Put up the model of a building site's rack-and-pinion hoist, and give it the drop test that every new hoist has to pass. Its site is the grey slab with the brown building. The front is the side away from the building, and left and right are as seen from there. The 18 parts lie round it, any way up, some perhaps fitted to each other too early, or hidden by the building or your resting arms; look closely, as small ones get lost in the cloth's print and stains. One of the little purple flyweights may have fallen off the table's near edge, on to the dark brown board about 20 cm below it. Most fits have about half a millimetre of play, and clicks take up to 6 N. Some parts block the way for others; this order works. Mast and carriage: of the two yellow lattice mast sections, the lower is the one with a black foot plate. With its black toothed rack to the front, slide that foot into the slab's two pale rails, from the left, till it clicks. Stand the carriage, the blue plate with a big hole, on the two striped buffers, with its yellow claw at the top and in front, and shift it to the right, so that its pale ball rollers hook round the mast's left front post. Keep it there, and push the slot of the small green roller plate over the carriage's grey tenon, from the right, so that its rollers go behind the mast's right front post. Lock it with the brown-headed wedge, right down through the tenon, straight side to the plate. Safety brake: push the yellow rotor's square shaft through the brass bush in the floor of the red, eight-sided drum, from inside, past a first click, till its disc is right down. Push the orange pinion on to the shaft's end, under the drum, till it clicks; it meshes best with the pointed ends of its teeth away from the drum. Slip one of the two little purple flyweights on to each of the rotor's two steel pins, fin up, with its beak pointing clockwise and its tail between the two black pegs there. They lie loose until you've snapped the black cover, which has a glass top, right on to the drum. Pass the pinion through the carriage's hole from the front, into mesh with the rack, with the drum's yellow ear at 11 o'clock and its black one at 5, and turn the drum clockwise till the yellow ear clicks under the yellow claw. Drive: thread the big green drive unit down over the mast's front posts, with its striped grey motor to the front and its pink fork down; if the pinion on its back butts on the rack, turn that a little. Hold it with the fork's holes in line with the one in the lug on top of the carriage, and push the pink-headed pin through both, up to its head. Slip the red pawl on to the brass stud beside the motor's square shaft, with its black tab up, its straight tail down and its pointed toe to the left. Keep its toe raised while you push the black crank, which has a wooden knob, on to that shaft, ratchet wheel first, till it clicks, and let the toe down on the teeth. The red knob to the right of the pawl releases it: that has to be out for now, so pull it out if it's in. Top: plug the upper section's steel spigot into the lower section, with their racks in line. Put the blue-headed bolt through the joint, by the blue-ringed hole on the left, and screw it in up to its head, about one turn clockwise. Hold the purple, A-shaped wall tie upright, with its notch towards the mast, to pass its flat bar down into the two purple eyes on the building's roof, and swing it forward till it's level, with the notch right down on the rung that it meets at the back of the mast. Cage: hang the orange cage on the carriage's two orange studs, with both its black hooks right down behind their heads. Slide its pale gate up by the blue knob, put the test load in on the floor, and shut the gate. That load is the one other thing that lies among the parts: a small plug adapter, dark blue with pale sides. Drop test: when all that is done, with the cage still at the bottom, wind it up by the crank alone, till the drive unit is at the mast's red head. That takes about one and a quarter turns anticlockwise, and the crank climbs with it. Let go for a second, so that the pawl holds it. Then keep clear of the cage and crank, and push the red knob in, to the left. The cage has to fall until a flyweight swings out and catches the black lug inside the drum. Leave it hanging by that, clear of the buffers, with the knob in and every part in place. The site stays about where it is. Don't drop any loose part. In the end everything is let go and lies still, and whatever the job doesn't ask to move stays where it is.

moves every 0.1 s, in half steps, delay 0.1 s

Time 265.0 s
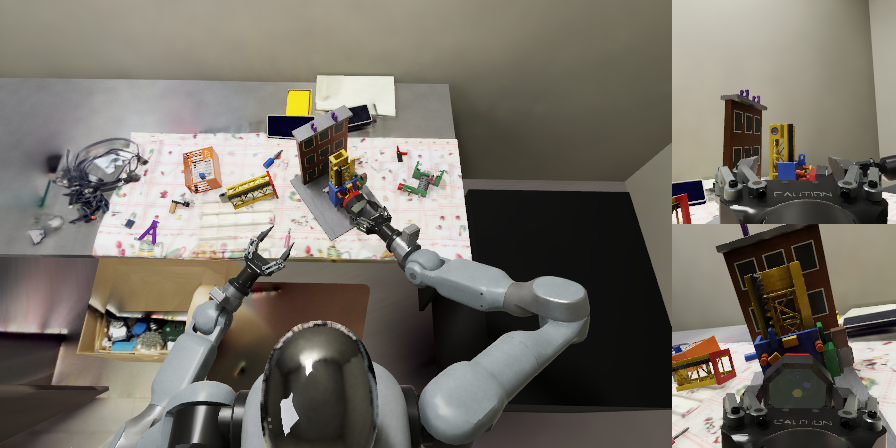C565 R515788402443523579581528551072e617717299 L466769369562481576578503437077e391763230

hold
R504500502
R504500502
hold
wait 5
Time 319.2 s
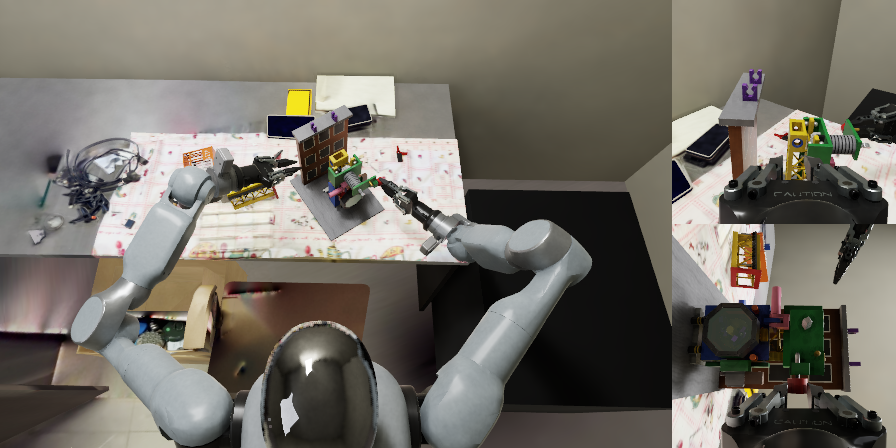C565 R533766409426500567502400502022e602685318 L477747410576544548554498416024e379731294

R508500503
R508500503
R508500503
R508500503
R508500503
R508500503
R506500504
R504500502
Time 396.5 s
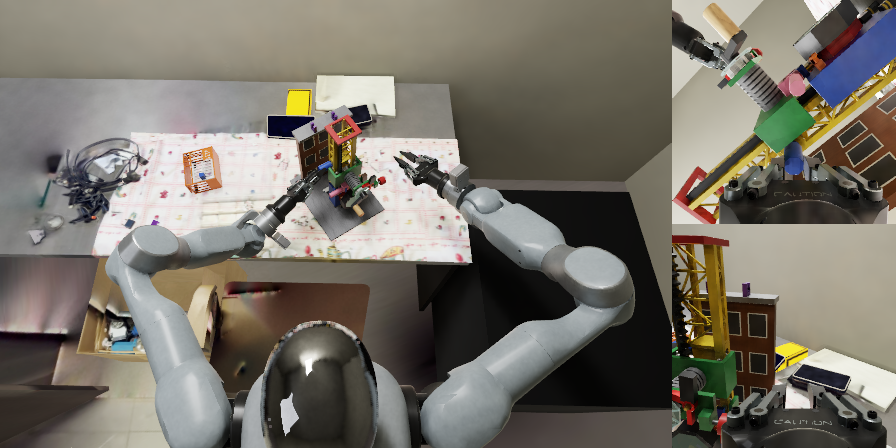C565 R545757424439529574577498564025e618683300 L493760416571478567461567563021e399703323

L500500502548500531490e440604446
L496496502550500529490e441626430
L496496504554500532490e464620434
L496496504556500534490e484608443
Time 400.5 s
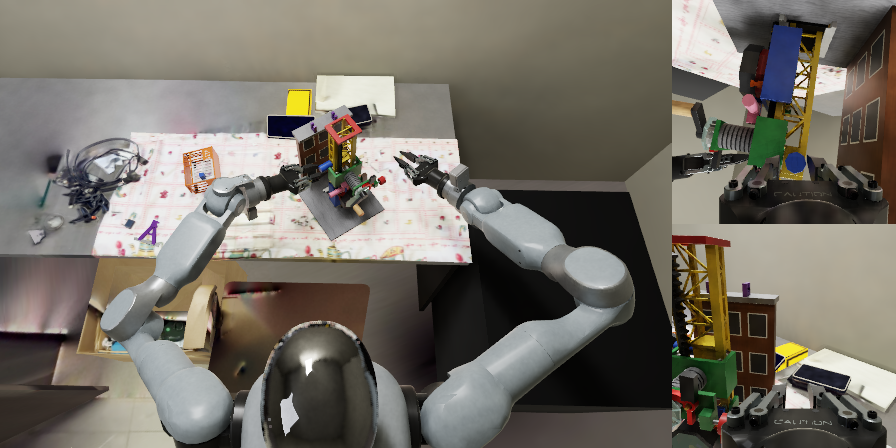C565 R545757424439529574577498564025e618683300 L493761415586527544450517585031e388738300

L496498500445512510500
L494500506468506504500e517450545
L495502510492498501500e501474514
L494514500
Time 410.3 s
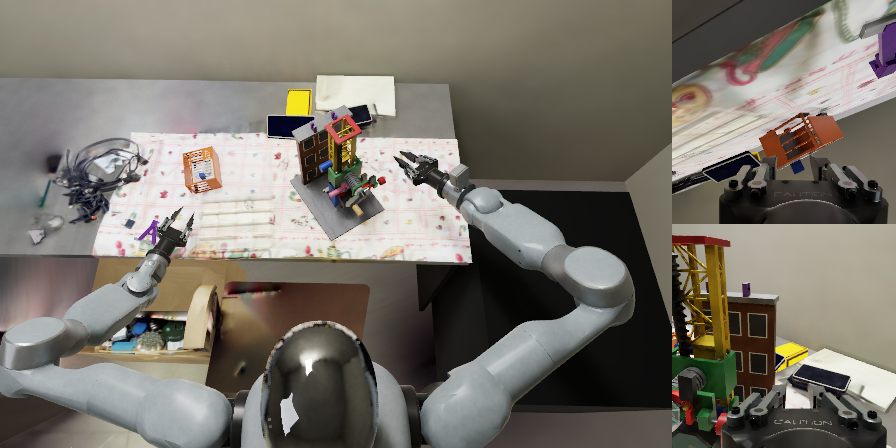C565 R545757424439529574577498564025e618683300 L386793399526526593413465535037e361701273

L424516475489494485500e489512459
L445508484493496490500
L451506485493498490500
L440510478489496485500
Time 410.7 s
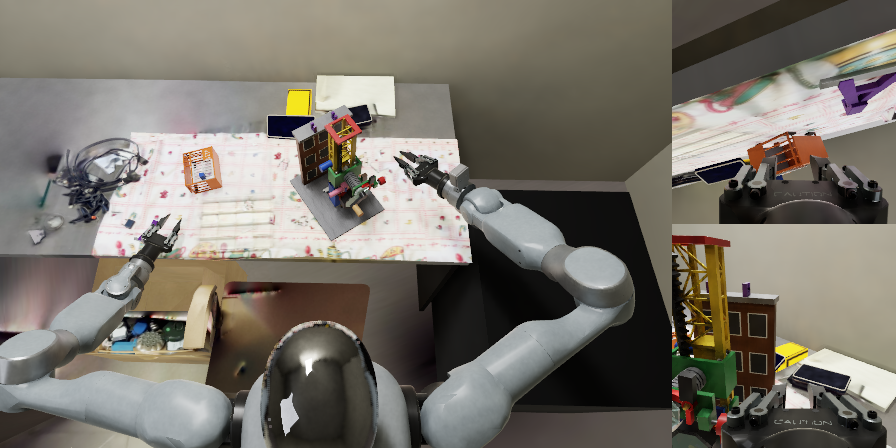C565 R545757424439529574577498564025e618683300 L375796395528530591409476535037e360702268

L426514473489494485500
L447510481493496490500
L457508485493498492500
L463508484491498491500e497508484
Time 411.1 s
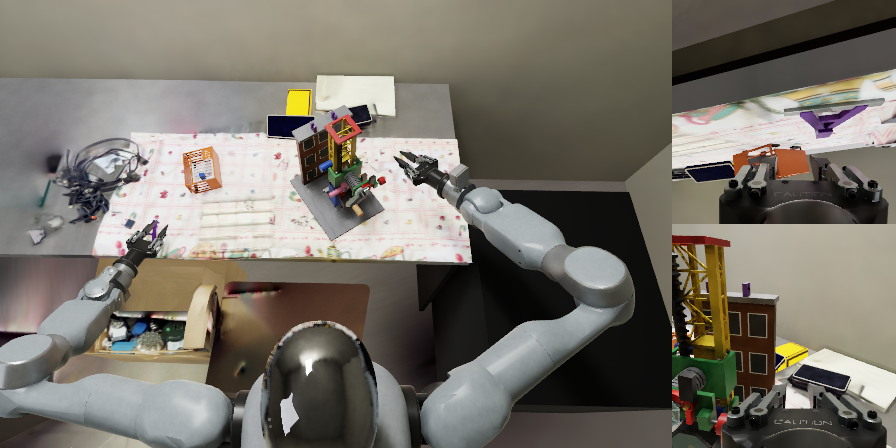C565 R545757424439529574577498564025e618683300 L365798391529533590407488534037e360703266

L461508485493496492500e497510482
L467502488496496494500
L475500492496498494500
L479500491
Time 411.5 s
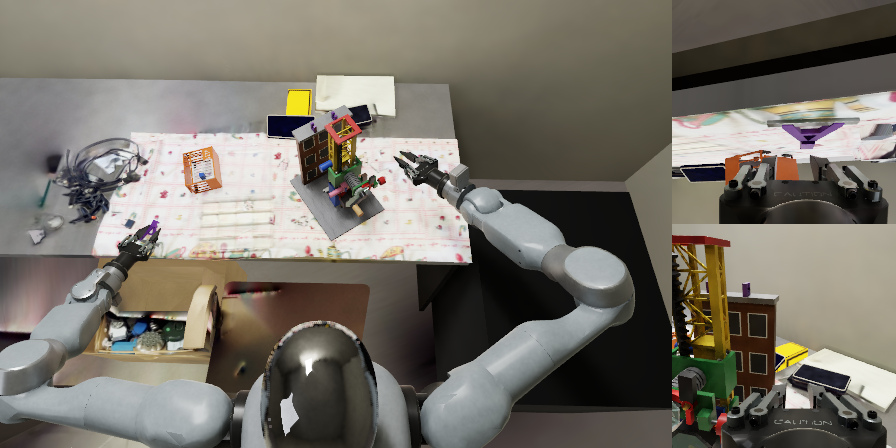C565 R545757424439529574577498564025e618683300 L359800388529535589406495533037e359704264

L481504491498500496500
L484504493
L484504495498498498500
L488502495496498496500
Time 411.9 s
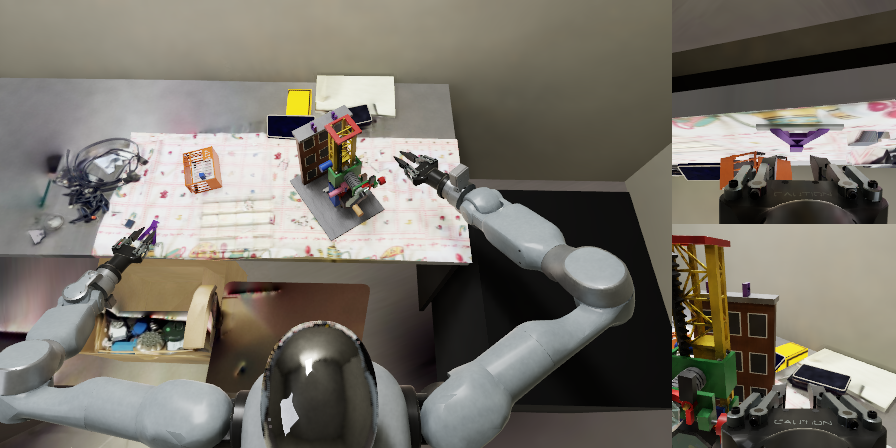C565 R545757424439529574577498564025e618683300 L355801386530536588406498533037e359704264

L492502495
L494498498
hold
hold
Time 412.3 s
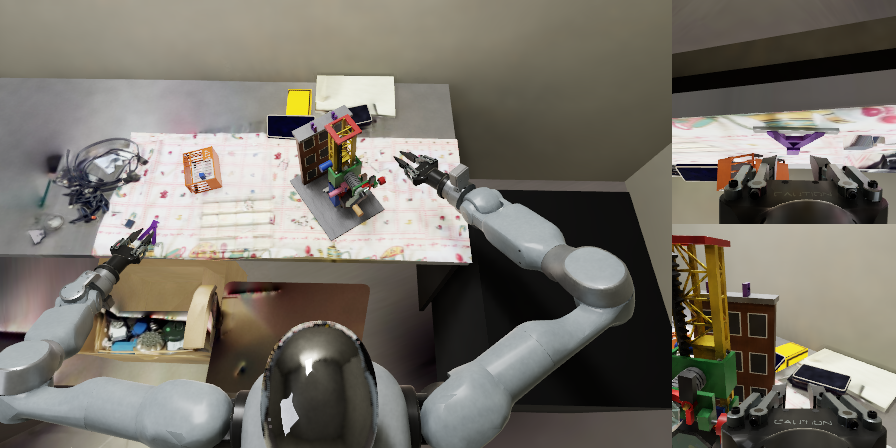C565 R545757424439529574577498564025e618683300 L354801386530537588405500532037e359704264

hold
L503504516
L508510530502502502500
L512512533
L505510522
L503508516
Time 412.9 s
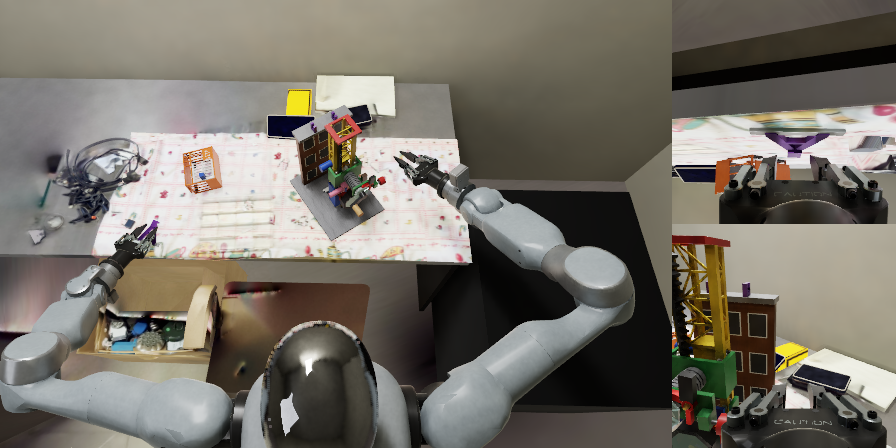C565 R545757424439529574577498564025e618683300 L355803391530536588406499533037e360707268

L503508514
L505506516
L503506514
L505506514
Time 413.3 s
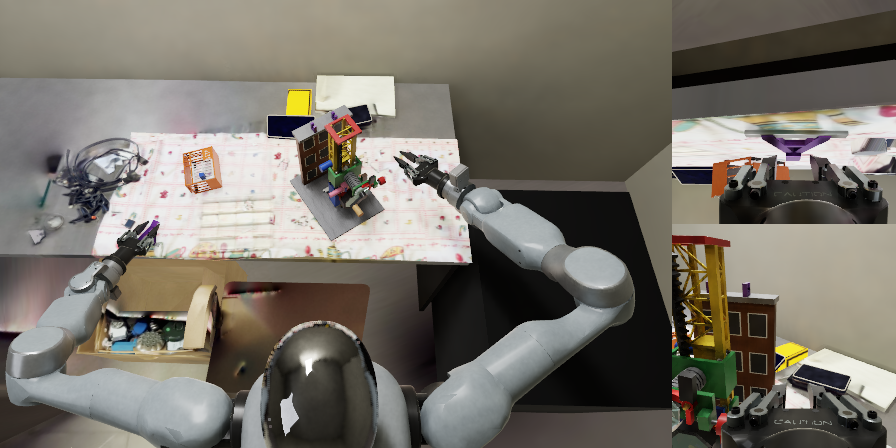C565 R545757424439529574577498564025e618683300 L356804394530536588406499533037e361708271

L505508512e502514502
L503504510e502512496
L498502504
hold
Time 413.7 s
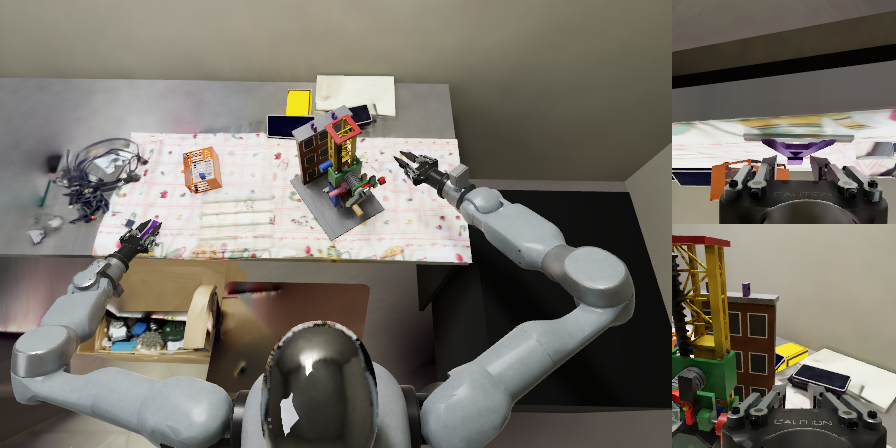C565 R545757424439529574577498564025e618683300 L357805396530536588406499533037e362710272

hold
hold
hold
L502500500500500502463
L502500500500500502463
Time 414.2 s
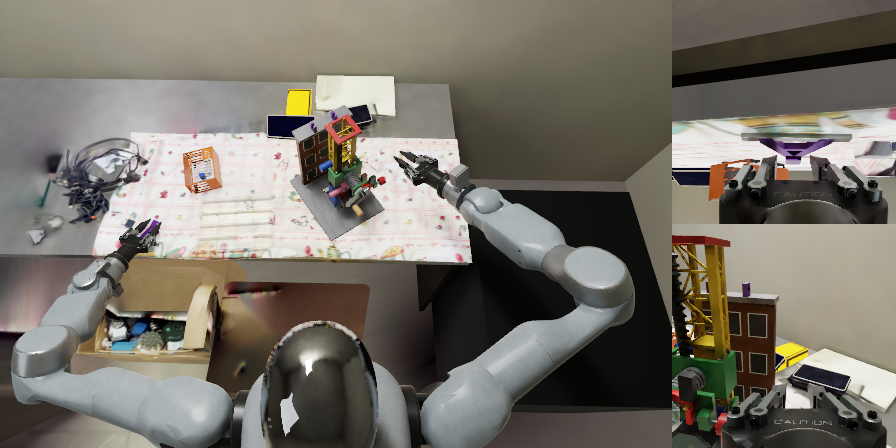C565 R545757424439529574577498564025e618683300 L356805396530537588406499533031e362710272

L502498500500500500475
L500502498498500500486
L500502498498500500486
L500502498500500500486
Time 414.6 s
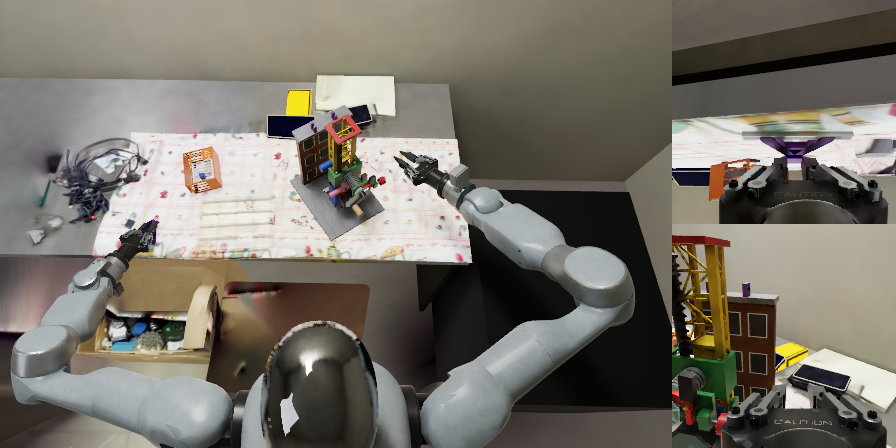C565 R545757424439529574577498564025e618683300 L357805396530537588406498533016e362710272

hold
hold
hold
hold
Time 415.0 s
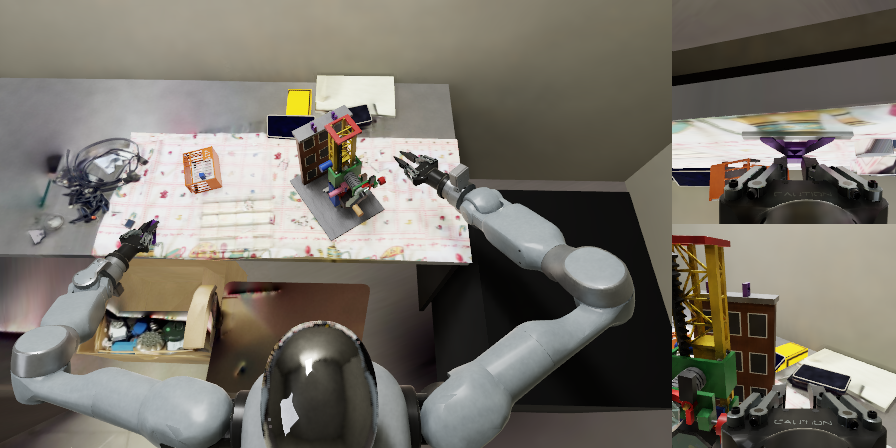C565 R545757424439529574577498564025e619683300 L357805396530536588406498533016e362710271

R479484485504498496494 L502488498
R458466473510494493494 L506474498500502498490
R445454464512490495500 L508462501
R464470474508494497500 L508472501500502498490
R464474472508494497500 L530472500503504488490
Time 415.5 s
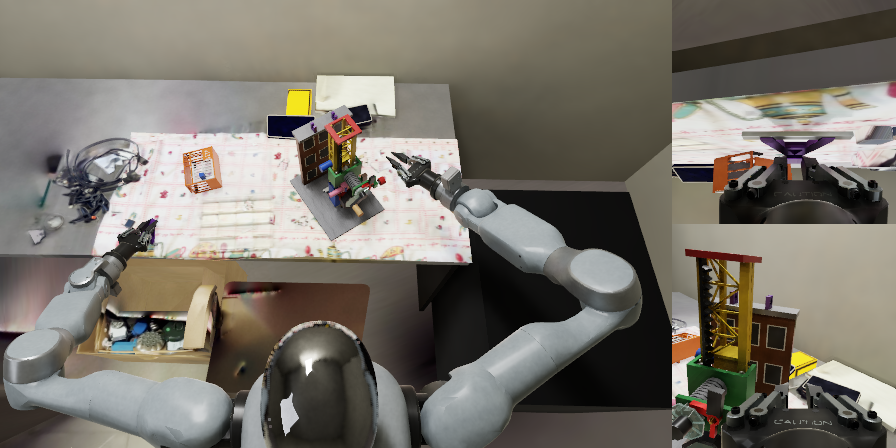C565 R537750420437527573574491567020e619680298 L357801395531537588406499533016e361708269

R454472465510492495500 L552470497503510482490
R443468460512492495500 L560466494503512480490
R460478471510494497500 L538472497503506486490
R458486469508492497500e506504494 L540472499503506486490
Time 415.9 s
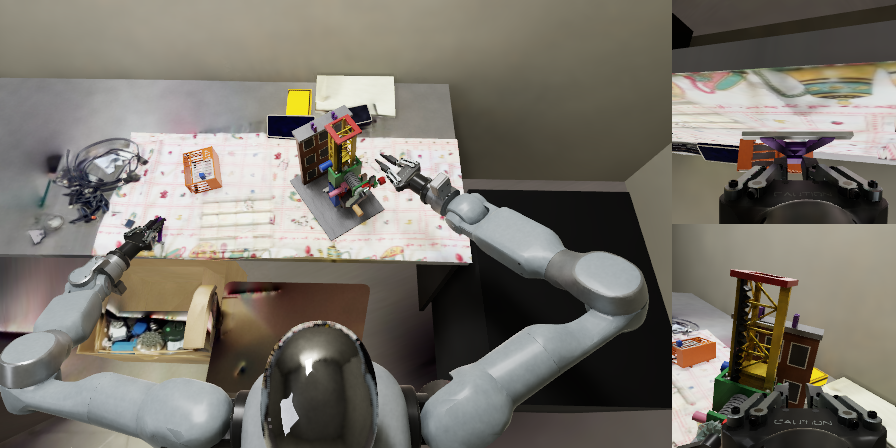C565 R528745414435524572570483569020e620678297 L367796394540532586408510539016e360707268

R452486465512492493500 L554468496503510482490
R439482458514492493500 L560464496505512480490
R454488467508494497500 L540474497503508486490
R452494467508492497500 L540476495503508486490
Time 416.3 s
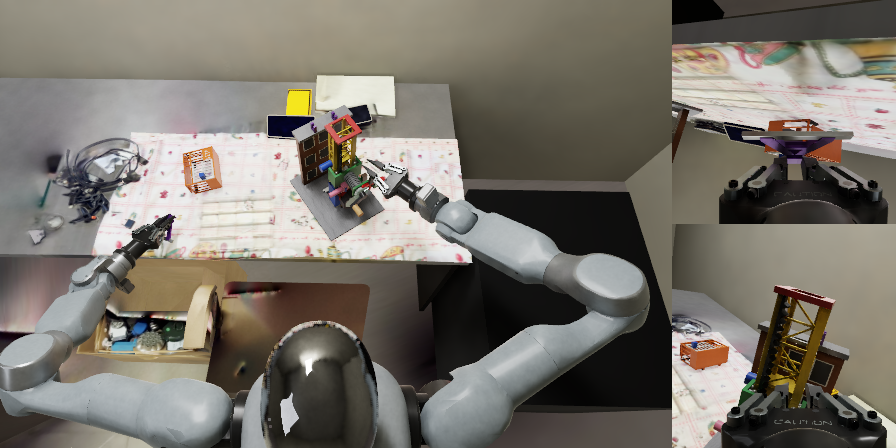C565 R519742407432521571566475571020e620678297 L377790393549524584413520545016e360706267

R447498463512490493500 L552470495503510482490
R435502454514488493500 L558468494503510480490
R456502467508494495500 L542474497503508486490
R456510465506494496500e495512512 L544476497503508486490
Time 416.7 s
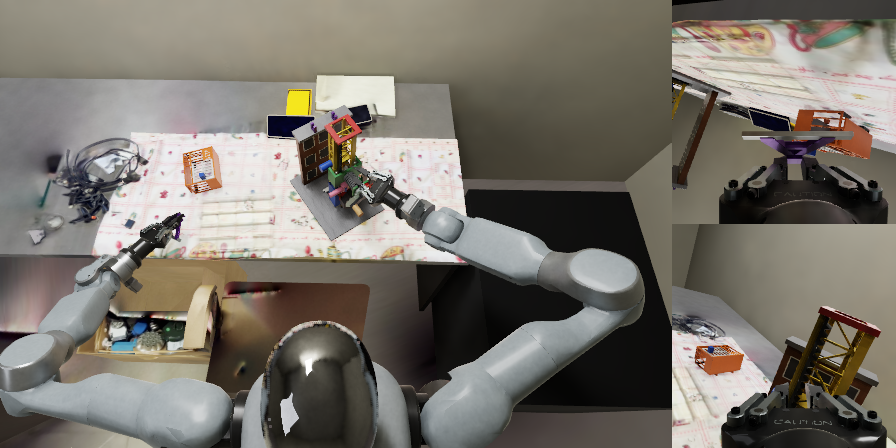C565 R509741401429517568560466572020e618677299 L386785392557517581419529551016e360707267

R447512461512492495500e491516519 L552470497503510482490
R435514454512490495500 L564466494503512480490
R454510467508492495500 L544474497503508486490e502510498
R456512469508492495500 L544476497503508486490e502512498
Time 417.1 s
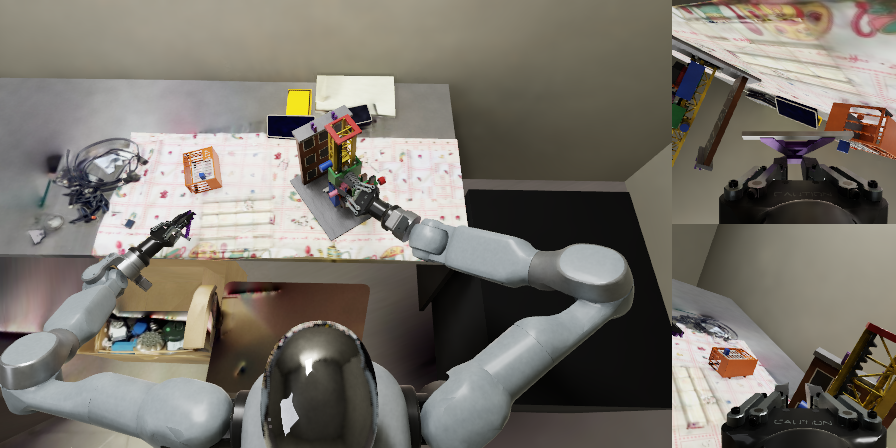C565 R498743394426515565555458572020e615679303 L396779391563508577426538556016e360708268

R450516465512492495500 L552470495503510482490
R439524456512490493500 L562462496503512478490
R458518469508494495500 L544474497503508486490
R458518469508494495500e485518521 L544476497503508486490
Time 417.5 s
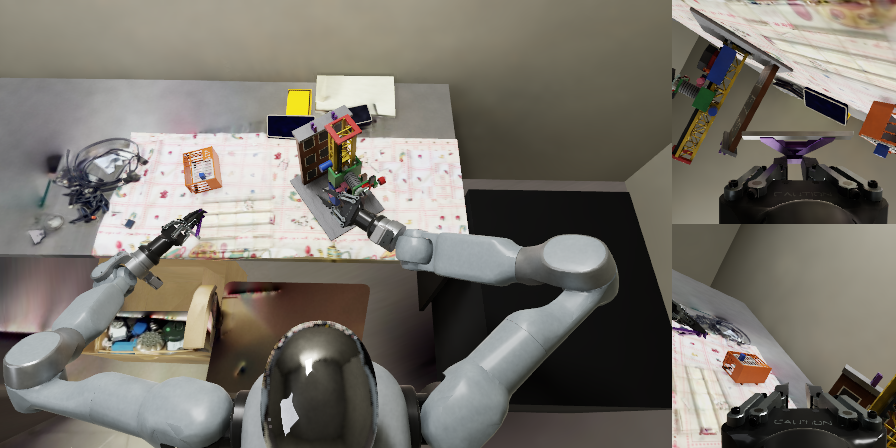C565 R489746387423513562549450571020e611680309 L406774390569499573436545561016e361710268

R449522463512492493500e480524527 L552470495503510482490
R439524456512490495500 L562466494503512480490
R458516471506492498500 L544474495503508486490
R458518471506492496500 L544474495503508486490
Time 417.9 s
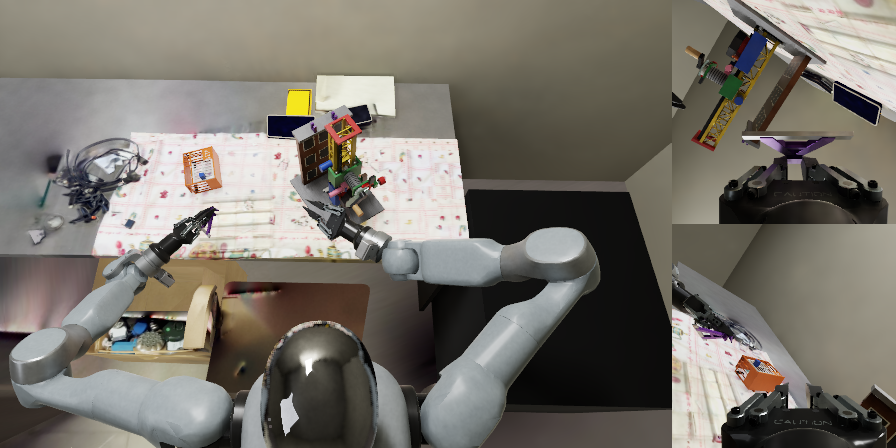C565 R479750381420511559543442569020e606684315 L415769389572489568445551566016e362712271

R450518465512492493500 L552468493503510482490
R441524458514492493500 L562464494505512478490
R460518471508494495500 L544476495503508486490
R458518469508492495500e477524520 L542476495501508486490
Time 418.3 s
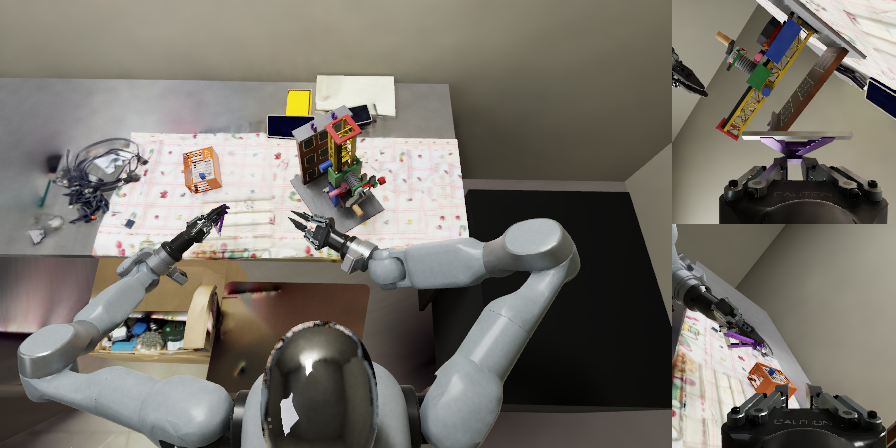C565 R469753374418510556537435567020e599687320 L425763387575479563457556570016e363714273

R450516465512492495500e470530524 L550468495503510482490
R441522460512492495500 L562464492505512480490
R458516473508494495500 L544474495503508486490
R483506489 L544474495503508484490
